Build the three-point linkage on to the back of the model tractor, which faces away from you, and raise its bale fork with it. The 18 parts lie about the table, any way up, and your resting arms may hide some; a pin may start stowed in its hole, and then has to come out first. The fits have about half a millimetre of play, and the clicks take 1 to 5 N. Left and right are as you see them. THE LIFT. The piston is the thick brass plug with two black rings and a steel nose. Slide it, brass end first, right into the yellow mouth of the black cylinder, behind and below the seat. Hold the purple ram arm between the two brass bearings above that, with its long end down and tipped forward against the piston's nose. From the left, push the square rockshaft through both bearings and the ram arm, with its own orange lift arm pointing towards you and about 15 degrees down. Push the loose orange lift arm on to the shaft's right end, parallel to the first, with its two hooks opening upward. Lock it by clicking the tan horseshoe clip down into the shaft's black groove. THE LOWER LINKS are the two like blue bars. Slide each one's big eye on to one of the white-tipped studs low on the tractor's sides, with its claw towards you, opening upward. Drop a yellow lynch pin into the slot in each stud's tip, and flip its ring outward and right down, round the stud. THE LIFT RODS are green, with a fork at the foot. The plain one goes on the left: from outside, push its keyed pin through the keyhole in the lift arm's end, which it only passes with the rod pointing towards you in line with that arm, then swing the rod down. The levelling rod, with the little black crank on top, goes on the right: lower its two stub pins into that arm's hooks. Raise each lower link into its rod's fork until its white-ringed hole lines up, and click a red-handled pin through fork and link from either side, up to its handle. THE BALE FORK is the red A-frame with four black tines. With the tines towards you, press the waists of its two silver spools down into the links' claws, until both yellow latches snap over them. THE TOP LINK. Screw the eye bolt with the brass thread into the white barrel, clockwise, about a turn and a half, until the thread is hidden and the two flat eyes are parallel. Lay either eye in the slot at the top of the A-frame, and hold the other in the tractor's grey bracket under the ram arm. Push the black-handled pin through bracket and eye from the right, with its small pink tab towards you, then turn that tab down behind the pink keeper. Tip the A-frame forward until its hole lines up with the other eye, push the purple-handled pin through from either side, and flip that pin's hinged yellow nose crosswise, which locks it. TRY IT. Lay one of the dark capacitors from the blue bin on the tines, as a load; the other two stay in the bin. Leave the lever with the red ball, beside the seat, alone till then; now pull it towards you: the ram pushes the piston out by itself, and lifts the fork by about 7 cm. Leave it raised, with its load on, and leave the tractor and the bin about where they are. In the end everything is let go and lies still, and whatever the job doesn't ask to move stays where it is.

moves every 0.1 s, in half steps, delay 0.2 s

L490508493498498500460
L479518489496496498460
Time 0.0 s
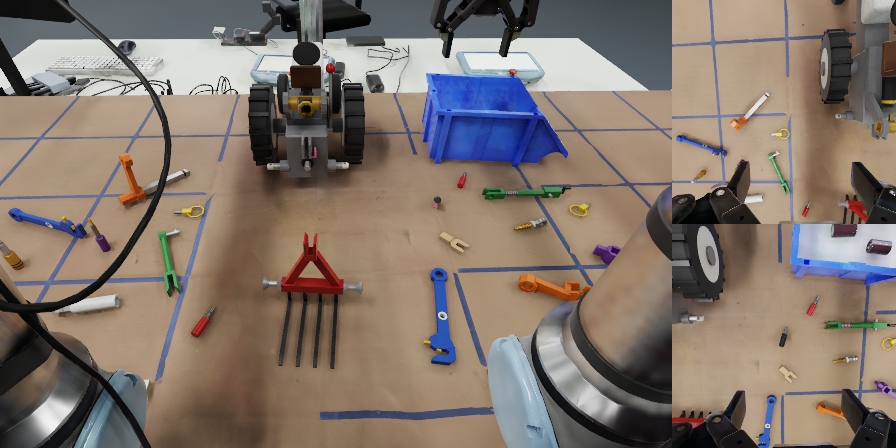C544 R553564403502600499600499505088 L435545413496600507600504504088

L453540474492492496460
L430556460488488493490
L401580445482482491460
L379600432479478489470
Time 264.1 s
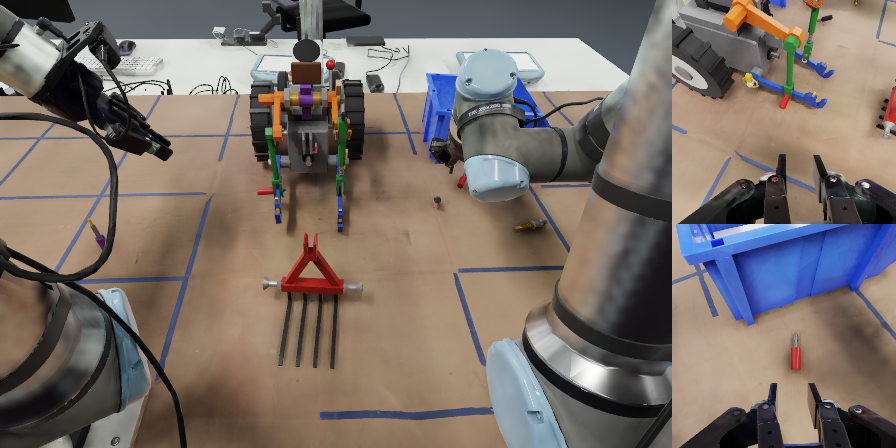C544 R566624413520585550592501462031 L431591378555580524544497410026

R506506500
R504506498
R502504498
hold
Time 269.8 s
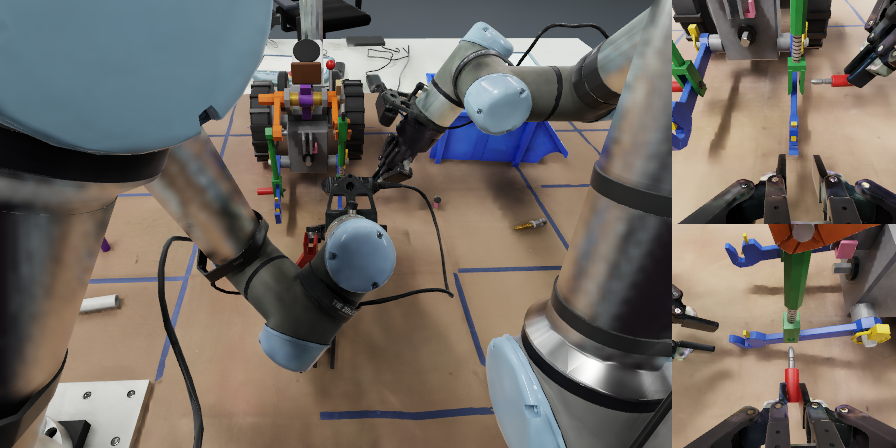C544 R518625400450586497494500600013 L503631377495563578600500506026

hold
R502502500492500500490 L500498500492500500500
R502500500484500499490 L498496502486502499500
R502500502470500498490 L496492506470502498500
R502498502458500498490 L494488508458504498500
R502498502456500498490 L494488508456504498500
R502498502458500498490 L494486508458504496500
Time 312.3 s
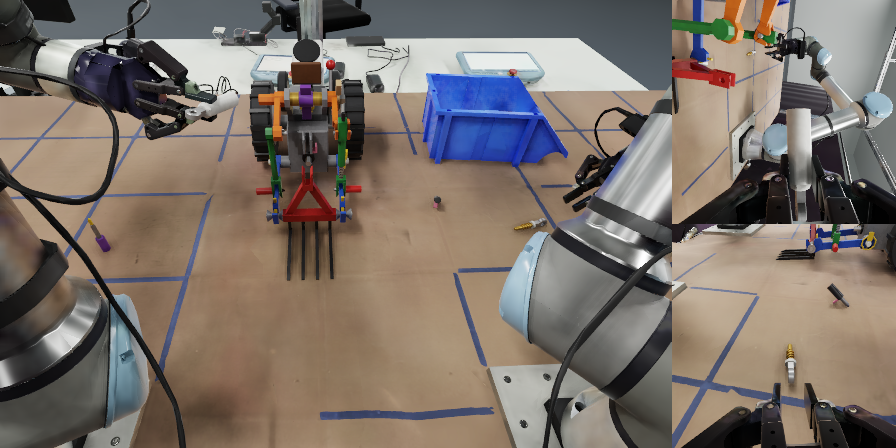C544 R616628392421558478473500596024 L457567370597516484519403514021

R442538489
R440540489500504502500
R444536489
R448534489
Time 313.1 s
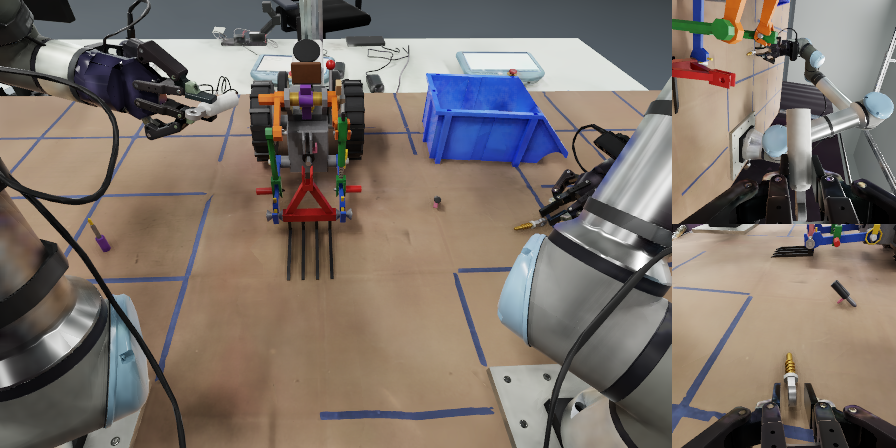C544 R605636390420557480476500597024 L457567370597516484519403514021

R492504500500500500476
R496500500500500500476
R498500500500500502476
hold
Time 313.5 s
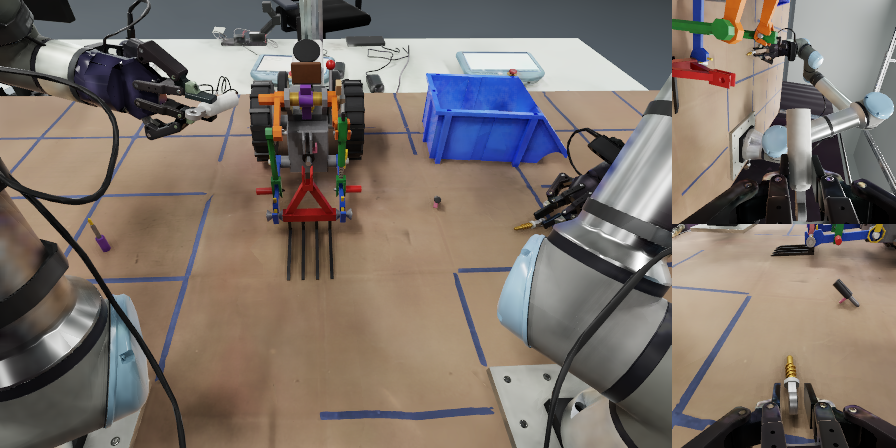C544 R603637389420557480476500597024 L457567370597516484519403514021

R498498500500500502483
R500498500500500500492
R500498500500500500492
R500500500500500500492
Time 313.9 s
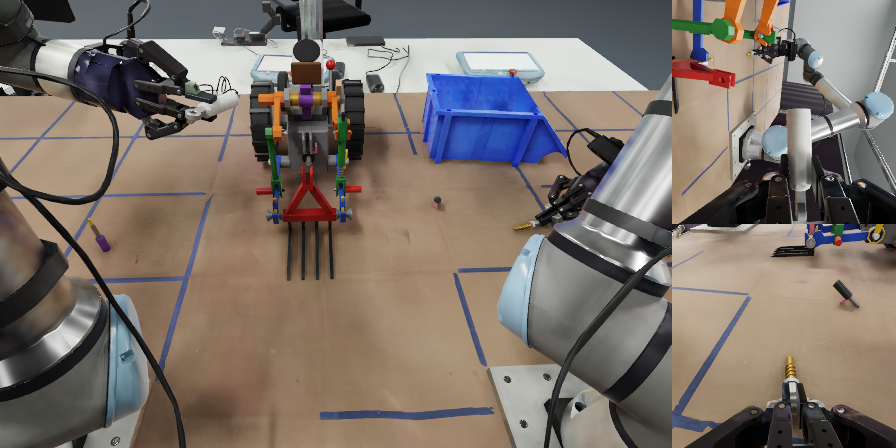C544 R603637389420556480476500597008 L457567370597516484519403514021

R500492500 L494508502508502498490
R500484502 L488516505516504495490
R498464500 L476534509539510486490
R494446502502500498492 L465550514559514479490
R472426499508496496492 L461572510586520468490
R450412497514494495492 L464588506604522461490
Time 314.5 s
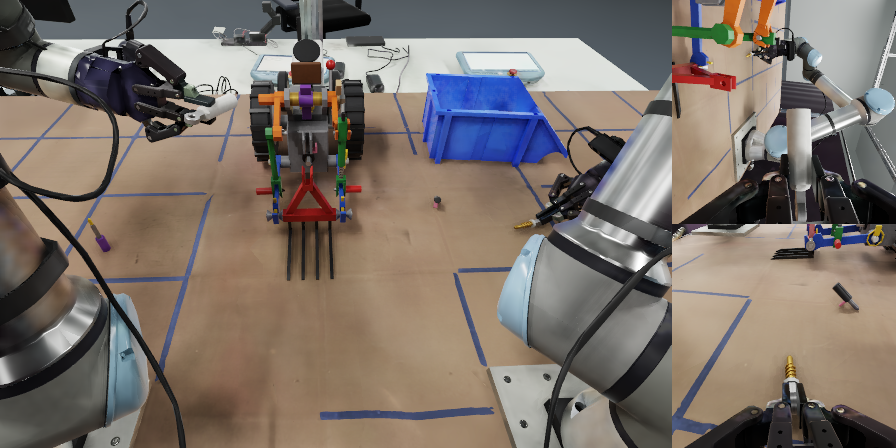C544 R603635389420556480476500597008 L455569371597515483516402507021

R408406491524488491492 L480600491619522454490
R374404488533484490492 L497608478627522450490
R345404486539480486492 L514604467621518452490
R323406485543476484492 L526598459613516454490
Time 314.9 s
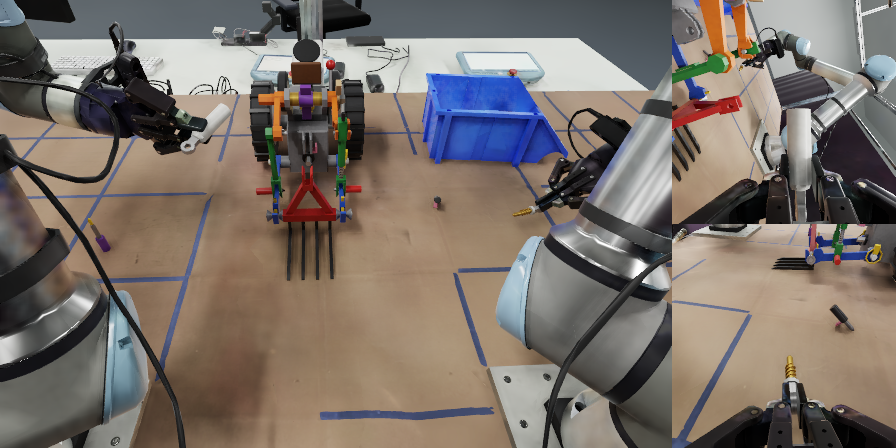C544 R597626389421559481474496596008 L452579371597508479501406466021

R311406482545474482492 L530578463590512463490
R303408482547472482492 L528562467570508470490
R299408480547470480492 L519540477545506480490
R299408480547468480492 L511524487527504487490
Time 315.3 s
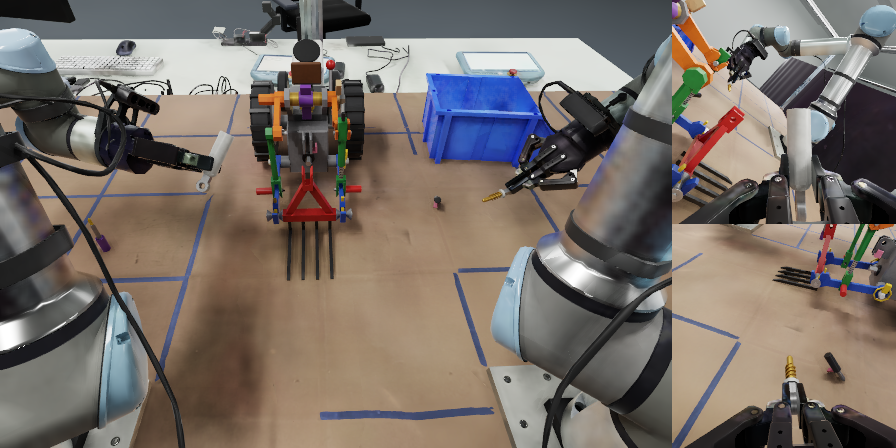C544 R577614388427566485464481591008 L454591367597500474481433428021

R297408477545466480492 L506512492514502493490
R297408477545466480492 L502506496506500496490
R297406477543466480492 L502504498
R297406477543464478492
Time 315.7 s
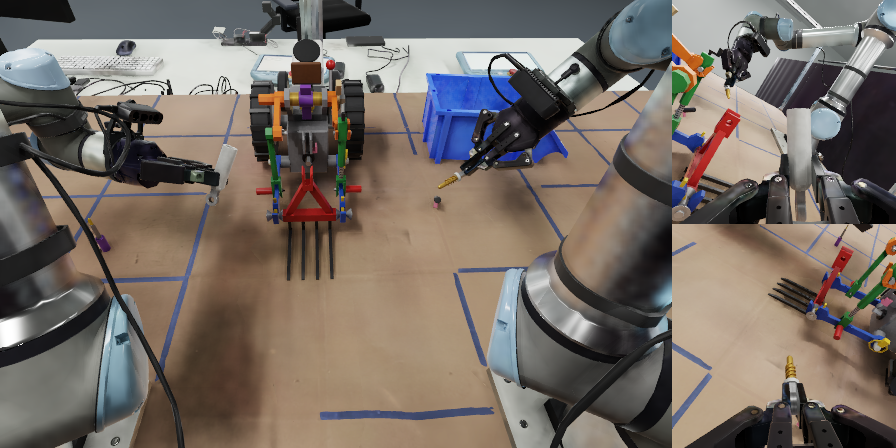C544 R553603386435575489450468581008 L455594365596498472476446420021

R297404477541464478492
R299404480541464478492
R299402482539462476492
R299402482539462476492
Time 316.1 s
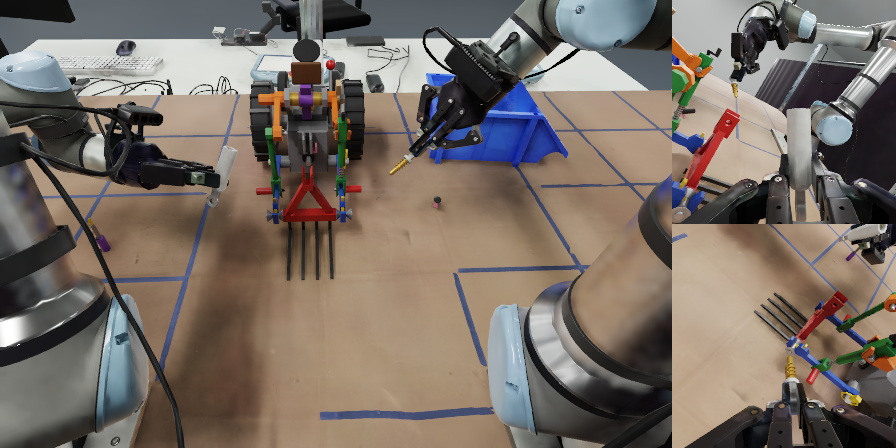C544 R529592383443582494436461566008 L456595365596498472475446419021

R297402481537462476492
R297404479535460476492
R299406480533460476492
R301410480531460476492
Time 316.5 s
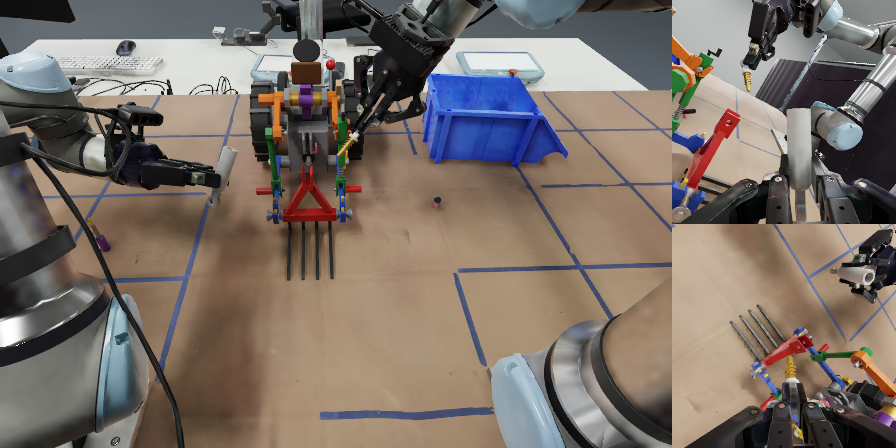C544 R505581381452588499423459548008 L456595365596498473476446419021

R317426477529464477492
R333444475525468479492
R367472473519476483492
R397494473513482487492
